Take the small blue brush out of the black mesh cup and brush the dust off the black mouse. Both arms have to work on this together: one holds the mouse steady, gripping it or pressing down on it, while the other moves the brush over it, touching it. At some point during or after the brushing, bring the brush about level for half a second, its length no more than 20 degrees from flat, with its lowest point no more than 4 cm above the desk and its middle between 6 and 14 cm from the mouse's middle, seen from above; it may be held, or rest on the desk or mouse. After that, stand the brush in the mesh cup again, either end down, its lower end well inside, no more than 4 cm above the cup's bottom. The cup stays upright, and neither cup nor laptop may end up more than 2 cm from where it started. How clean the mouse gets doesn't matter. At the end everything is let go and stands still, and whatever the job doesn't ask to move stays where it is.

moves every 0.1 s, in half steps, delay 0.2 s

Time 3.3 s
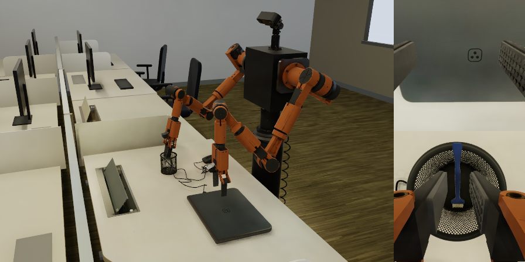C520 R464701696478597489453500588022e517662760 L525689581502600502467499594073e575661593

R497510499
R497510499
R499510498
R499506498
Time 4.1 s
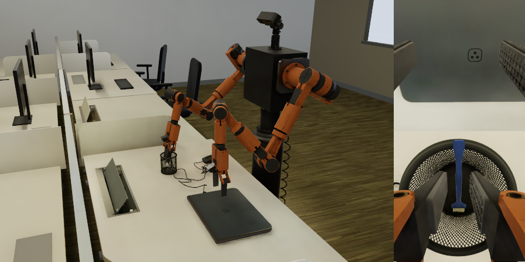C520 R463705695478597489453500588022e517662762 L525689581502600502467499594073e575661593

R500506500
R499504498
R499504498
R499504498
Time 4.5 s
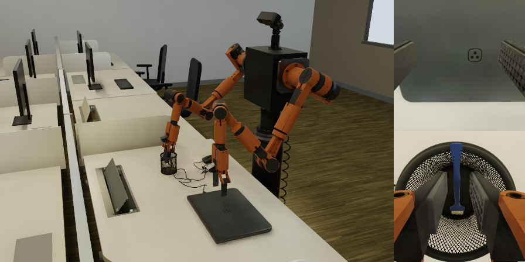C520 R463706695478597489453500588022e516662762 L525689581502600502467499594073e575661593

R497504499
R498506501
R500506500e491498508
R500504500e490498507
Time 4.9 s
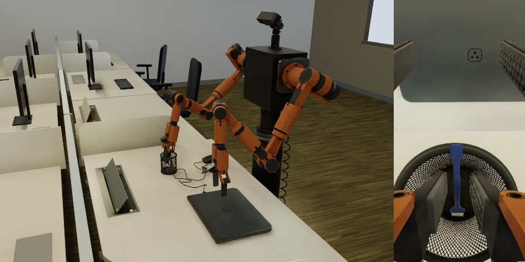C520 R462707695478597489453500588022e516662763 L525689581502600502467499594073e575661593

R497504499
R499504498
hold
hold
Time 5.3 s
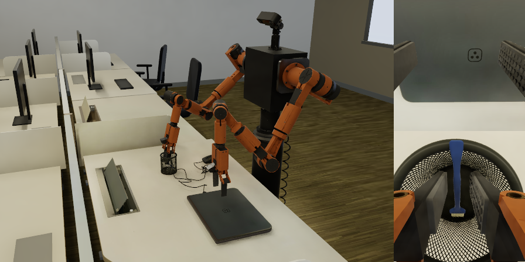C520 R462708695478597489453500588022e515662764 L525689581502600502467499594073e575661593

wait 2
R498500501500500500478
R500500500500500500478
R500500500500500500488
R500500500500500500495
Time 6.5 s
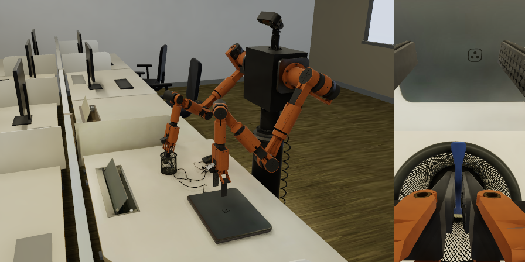C520 R462706695478597489453499588006e515662763 L525689581502600502467499594073e575661593

R500472500
R500474500
R500474500
R500474500
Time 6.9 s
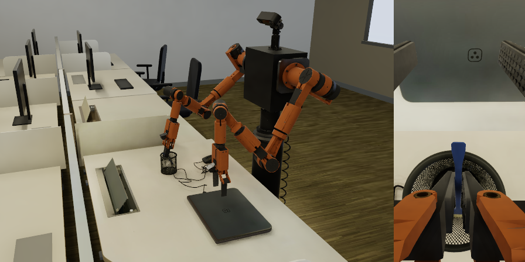C520 R462701695478597489453499588006e513660762 L525689581502600502467499594073e575661593

R499476498
R496476498
R493472497
R494474494
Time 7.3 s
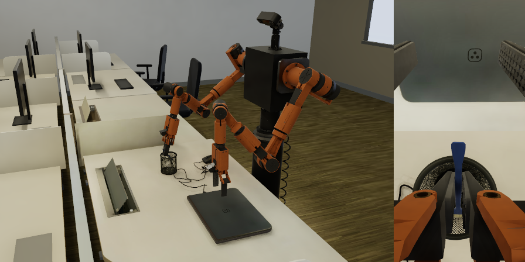C520 R462696695478597489453499588006e511657761 L525689581502600502467499594073e575661593

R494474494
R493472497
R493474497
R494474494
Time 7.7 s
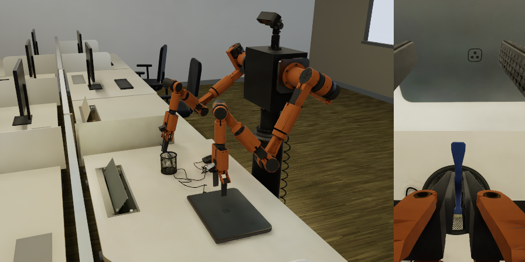C520 R460690695478597489453499588006e509654759 L525689581502600502467499594073e575661593

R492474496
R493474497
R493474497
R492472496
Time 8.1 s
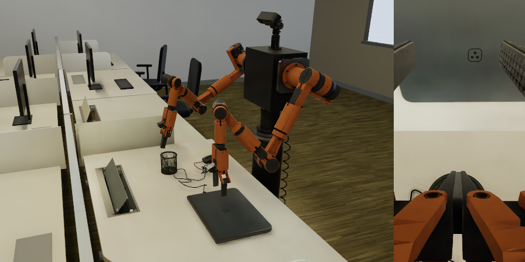C520 R459685694478597489453499589000e506651757 L525689581502600502467499594073e575661593

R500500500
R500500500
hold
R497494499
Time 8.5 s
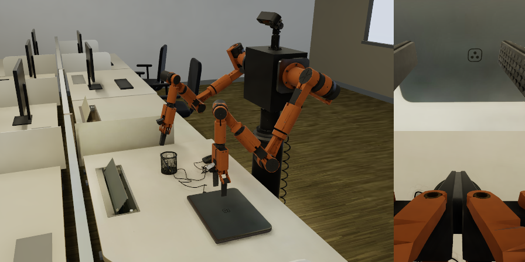C520 R459682693478597489453500588000e505649756 L525689581502600502467499594073e575661593

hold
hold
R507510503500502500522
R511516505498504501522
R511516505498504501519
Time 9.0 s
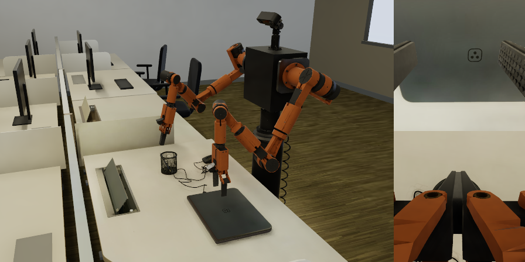C520 R459682693478597489454500589001e505649756 L525689581502600502467499594073e575661593

R511516505
R511516505501502502500
R509514506
R508512504500502500500
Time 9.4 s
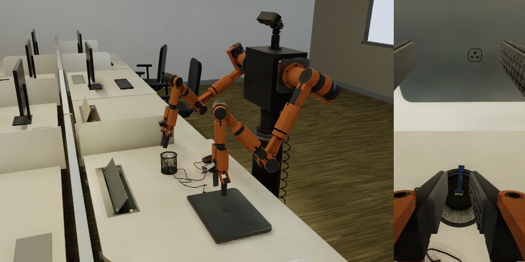C520 R461685694477597489455500589021e508653757 L525689581502600502467499594073e575661593

R507510503498504501500
R507510503
R505510504
R505508504
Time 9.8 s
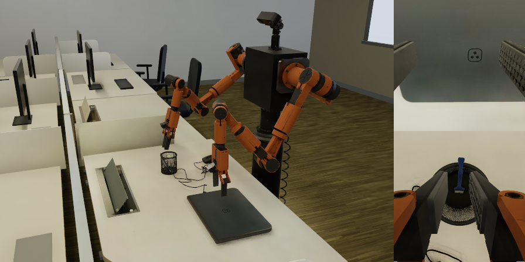C520 R463687695476596488457500590021e510655758 L525689581502600502467499594073e575661593

R505508504500502500500
R504508502
R503506501
R504504502
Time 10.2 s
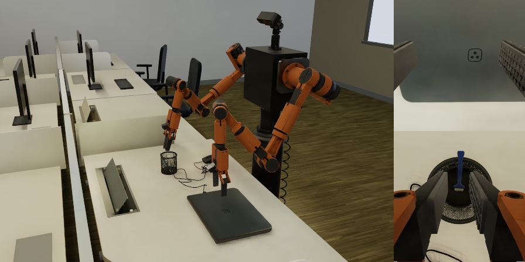C520 R464689696476596488457500590021e511656759 L525689581502600502467499594073e575661593

R504504502501502502500
R502504503
R501504502
R501504502
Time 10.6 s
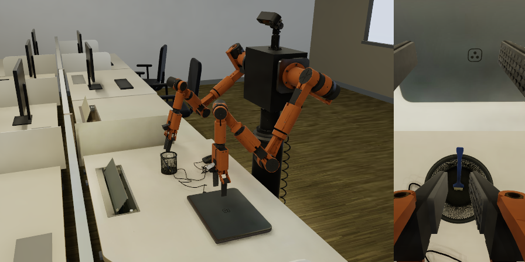C520 R464690696475596489458500591021e512657760 L525689581502600502467499594073e575661593

R503504501
R503504501498502501500
R504504502
R502504503
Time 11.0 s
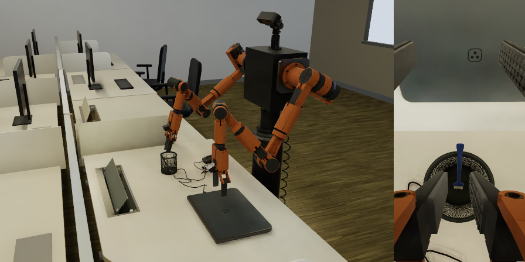C520 R465691696475596489459500591021e512658760 L525689581502600502467499594073e575661593

R501504502
R503504501
R503504501
R501504502
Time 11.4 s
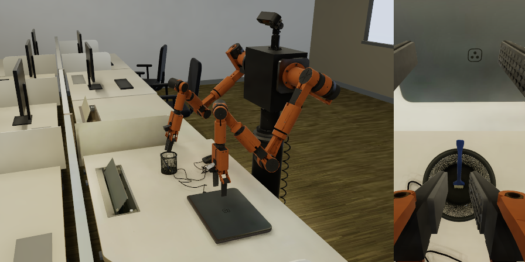C520 R466692696475596489459500591021e513659760 L525689581502600502467499594073e575661593

hold
hold
hold
hold
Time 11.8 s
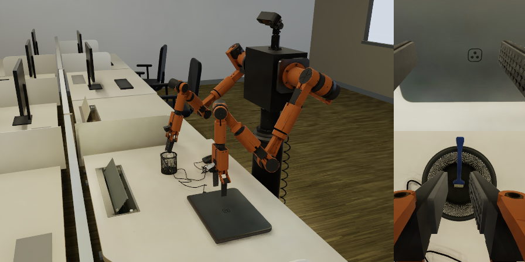C520 R466692697475596489459500591021e514660761 L525689581502600502467499594073e575661593

R497512499500502500500
R494524499
R497518499
R497516499
R496520498
R494518499
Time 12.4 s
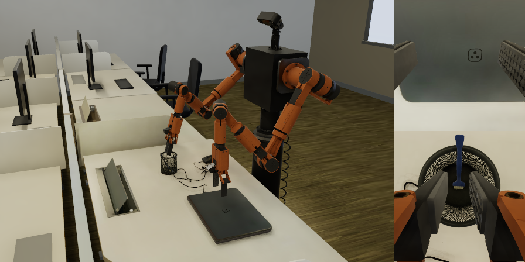C520 R465696696475596489460500592021e515661761 L525689581502600502467499594073e575661593

R494516499
R496516498500502500500
R497516499
R497514499e494500509
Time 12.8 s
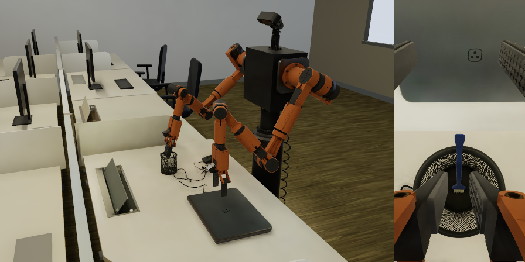C520 R464700696475596489460500592021e515662762 L525689581502600502467499594073e575661593

R497512499e492500510
R496510501
R497510499
R497510499
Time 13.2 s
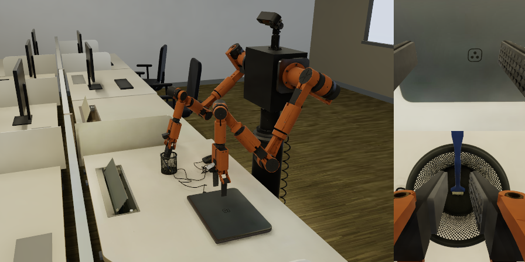C520 R463702696474596489461500592021e515662763 L525689581502600502467499594073e575661593

R499508498
R499508498
R497506499
R498506501
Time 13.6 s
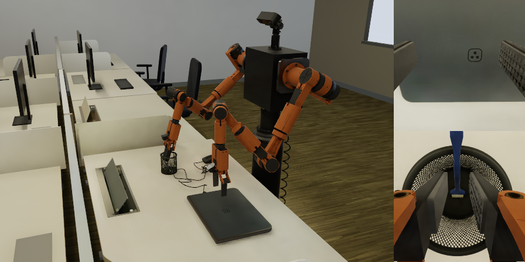C520 R463704695474596489461500592021e515662764 L525689581502600502467499594073e575661593

R500506500
R499506498
R499504498
R500504500
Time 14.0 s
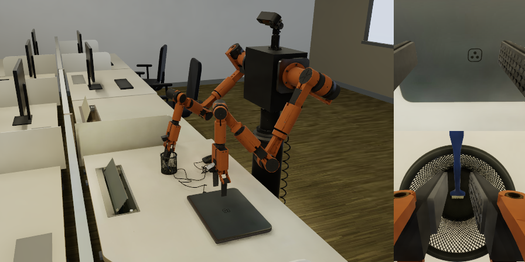C520 R462705695474596489461500592021e515663764 L525689581502600502467499594073e575661593

R500504500
R498506501
R497506499e490498507
R500504500e490498507
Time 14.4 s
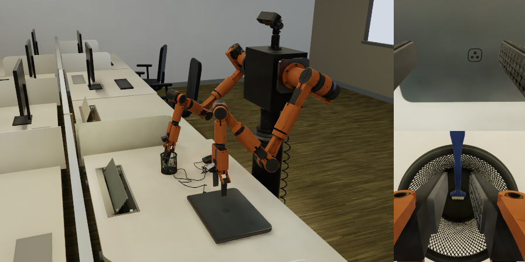C520 R462706695474596489461500592021e515663764 L525689581502600502467499594073e575661593

R498504501
R497504499
R497504499
hold
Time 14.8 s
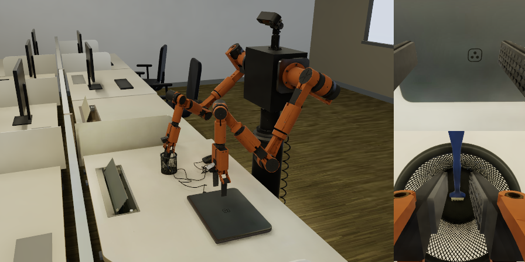C520 R462707695474596489461500592021e515663765 L525689581502600502467499594073e575661593

hold
hold
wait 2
R500502500500502500479
R500500500500502500479
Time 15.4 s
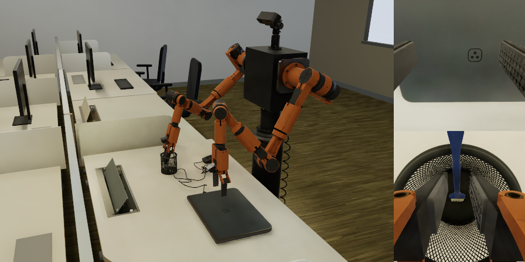C520 R462707695474596489461500592021e515663765 L525689581502600502467499594073e575661593

R500500500500500500489
R502500499500500500494
R500500500500500500494
R500500500500500500494
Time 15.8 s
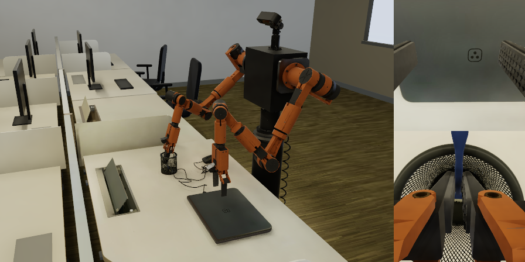C520 R462707695474596489461500592006e514663765 L525689581502600502467499594073e575661593

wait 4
R500488500
R500476500
R500476500
R500476500
R500472500
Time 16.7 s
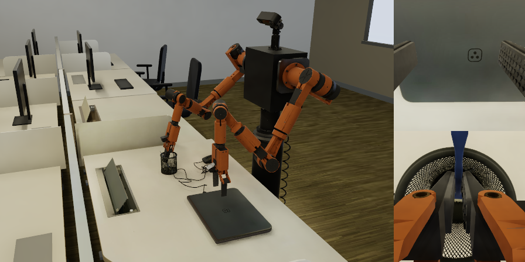C520 R462704696474596490461500592006e513661765 L525689581502600502467499594073e575661593

R499474498
R499476498
R500472500
R500474500
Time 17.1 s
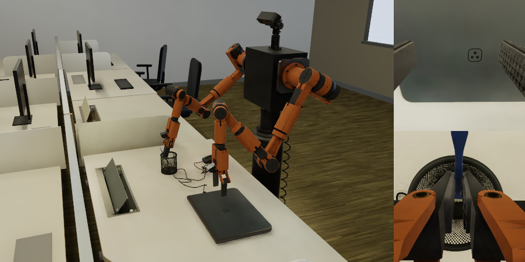C520 R462699696474596490461499592006e512660763 L525689581502600502467499594073e575661593

R500476500
R503474501
R503474501
R502474499
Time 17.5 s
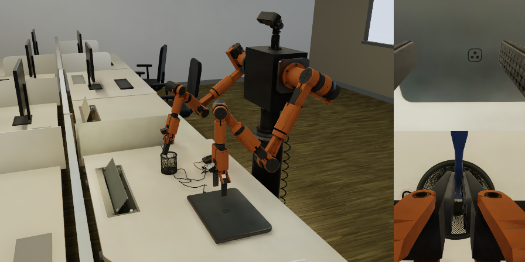C520 R462694696474596490461499592006e510657762 L525689581502600502467499594073e575661593

R502472499
R503474501
R503474501
R503472501
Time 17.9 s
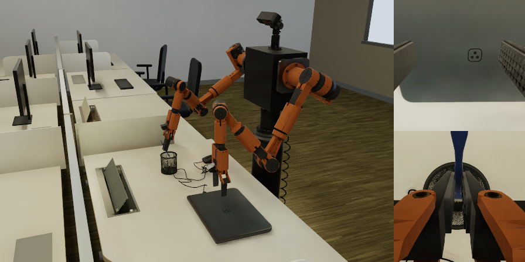C520 R462688696474596490461499592006e508655760 L525689581502600502467499594073e575661593

R502474499
R500476500
R501474502
R503474501
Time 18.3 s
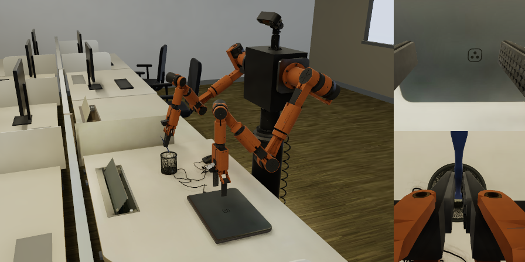C520 R463684696474596490461499592006e507653759 L525689581502600502467499594073e575661593

R502486499e504496488
R500496500e509502492
hold
hold
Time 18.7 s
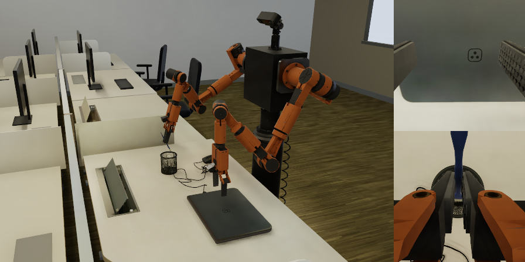C520 R463679696474596489461500592006e506651757 L525689581502600502467499594073e575661593

hold
L494504509501506502500e499502503
L473514535502520506500e499506510
L447526571504540509500e499510520
L428538615507558514500e500514529
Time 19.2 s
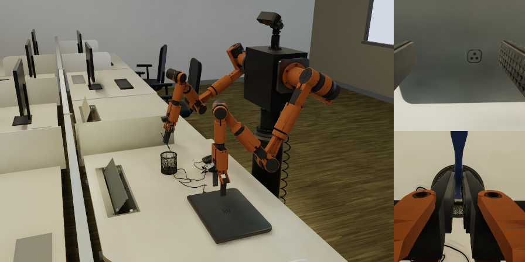C520 R463680696474596489461500592006e507651757 L523690584500600502473498596073e575662594

L421546660510572519500e501518538
L429550703514584522500e502520547
L444546741519590526500e503520551
L469538772523592528500e505522554
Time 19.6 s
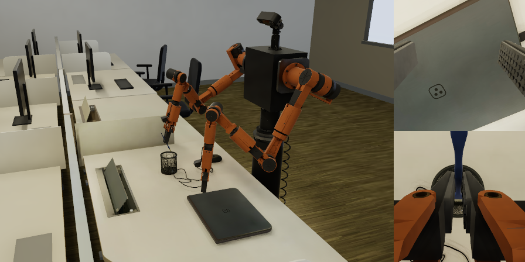C520 R463680696474596489461500592006e507651757 L508697610491599510518492598073e575665600

L503526793529592529500e505520559
L536512797532588529500e508518562
L568496786533580528500e508516559
L587482761534572526500e509514557
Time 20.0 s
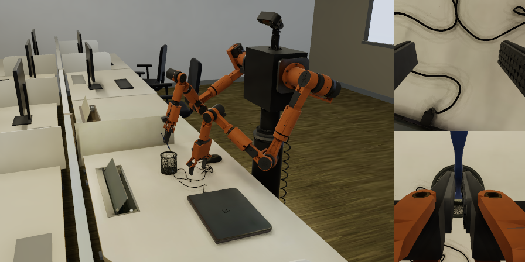C520 R463680696474596489461500592006e507651757 L504705668486592536578488561073e575668612

L596474724533562521500e507510550
L592470679528548517500e509508542
L577474627522534514500e508506531
L549482573514520507500e507504517
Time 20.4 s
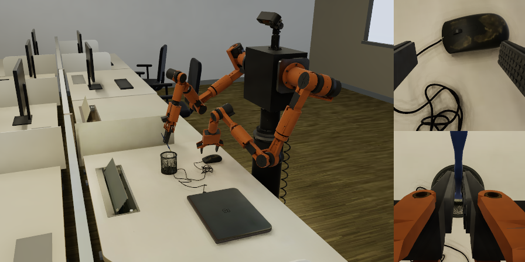C520 R463680696474596489461500592006e507651757 L521701719495579562599496512073e577671623

L518492527506506501500e502502506
L503500505
hold
hold
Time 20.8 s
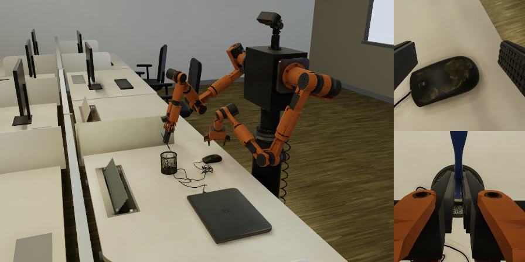C520 R463680696474596489461500592006e507652757 L530699733500573568600500500073e578672626

hold
R503502508502502499494e506504498
R515506531503506493494e523516495
R533514564504514488494e543530493
R553528594506522479494e562542492
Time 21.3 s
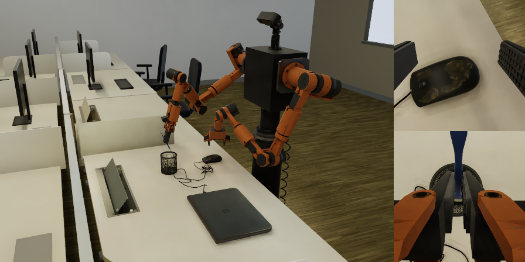C520 R464680698475596490462499593006e509653757 L530699733500573568600500500073e578672626

R576540618508528468494e574544492
R598546627508532461494e578542491
R615548623507536457494e578538494
R620544605505534456494e570532497
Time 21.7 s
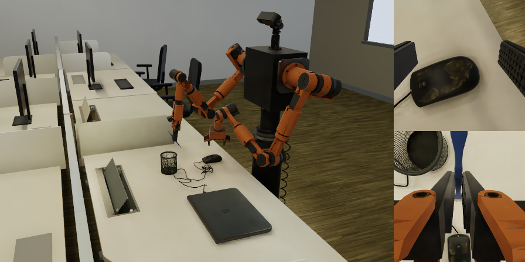C520 R476686719491600498478500598006e521660755 L530699733500573568600500500073e578672626

R604532577503528465494e557524498
R568518544502518477494e535514498
R527506516501508490494e513504498
R507500503
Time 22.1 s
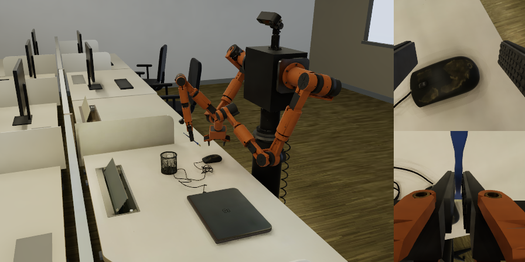C520 R500694739521598500500500600006e534666754 L530699733500573568600500500073e578672626

hold
hold
hold
R505508497 L500510500500500500460
R512514492 L500520500500500500460
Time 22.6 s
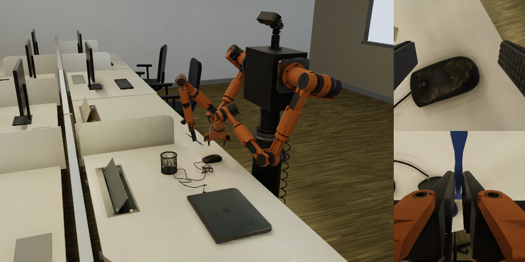C520 R500694740521598500501500600007e536667754 L530699733500573568600500500073e579672627

R516518492 L503524501500500500460e527516523
R514518493 L503526501500500500460e533518531
R514516493 L504526502500500500475
R516516492 L504526502500500500490
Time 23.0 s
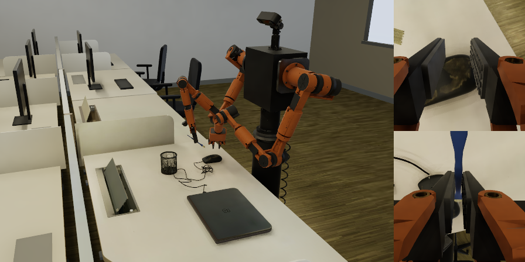C520 R503697738522598500502500600007e539668754 L530703734500572569600501500010e582674628

R516518492e514514514 L501524502
R516518492499500503494e512514518 L501524502e522510519
R513516494 L501522502e523510523
R514516493 L504518502
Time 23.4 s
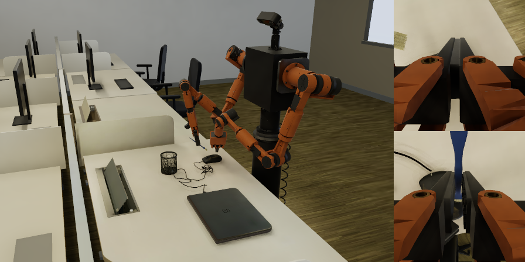C520 R506700737521598500502500600007e543669754 L530708734500573569600501499000e585676630

R516518492 L502516496
R516518492 L503514493
R508514494e502510518 L504514495
R503510498e493510522 L504514495e515506512
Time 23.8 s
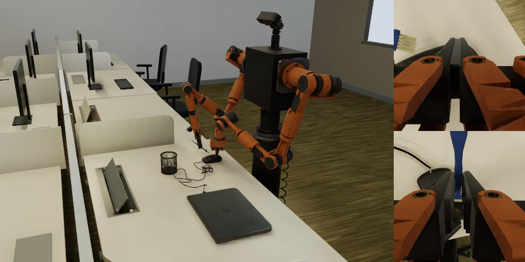C520 R509704735520598500502500600007e547671756 L531711734500572569600501499000e588677632

R499508503 L502510496e514504514
R500508500 L503506498
R498506487 L502506496
R496504476e490498499 L502506496
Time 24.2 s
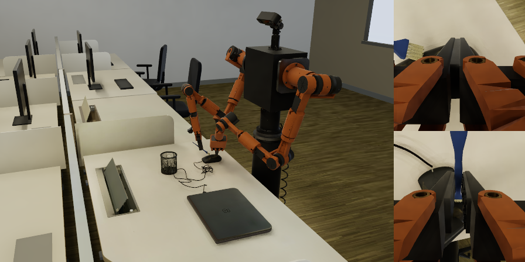C520 R509705735520598500502500600007e547672758 L530711734499571570600502500000e590678633

R498502479e486500504 L499506496
R497500481 L499506496
R495502474 L502506496
R496502476 L502506496
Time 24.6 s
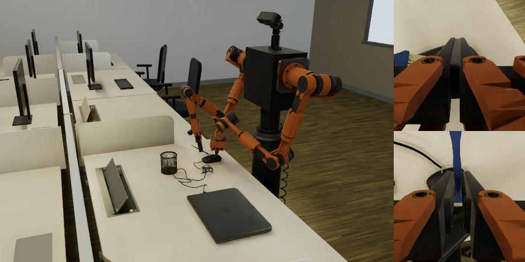C520 R509706731520598500502500600007e546672758 L530711734499571570600502500000e590678633

R496504476e487498502 L502506496
R495506474e484500506 L502508496e507502510
R494506480 L502506496e507502510
R497500502 L502506496
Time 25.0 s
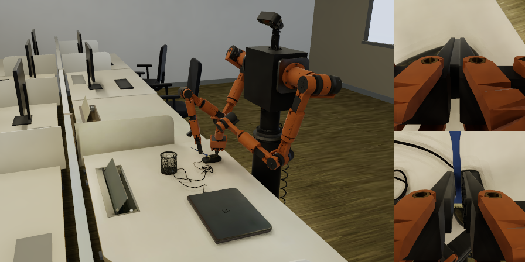C520 R508707725520598500502500600007e545671757 L530711734499571570600502500000e590678634

R497496521 L502508496
R497498521e482508527 L502506496
R497500521e481510529 L502506496
R496500527 L502506496
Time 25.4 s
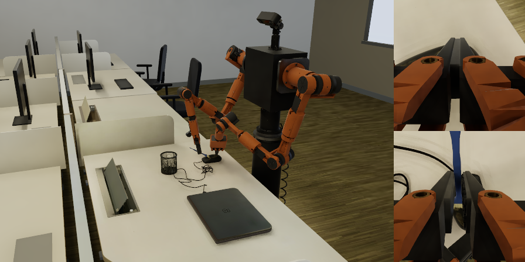C520 R507707726520598500502500600007e543672758 L530711734499571570600502500000e591678635

R497502524 L502506496
R497504524 L502506496
R496504527 L502506496
R497504521 L502506496
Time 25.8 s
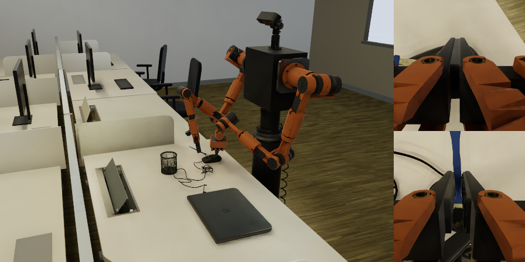C520 R506707731520598500502500600007e541673763 L530711734499571570600502500000e591678635

R497502499 L502506496
R496500479e486496497 L502508496
R497498478e486496500 L502508496
R496500479 L502506496
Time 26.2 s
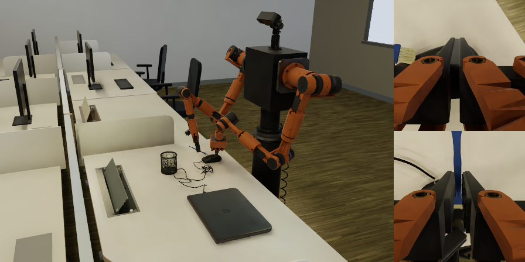C520 R506708733520598500502500600007e540674765 L530711734499571570600502500000e591678635

R495502474 L502506496
R496502476 L501506494
R496502476 L501506494
R495504474 L502506496
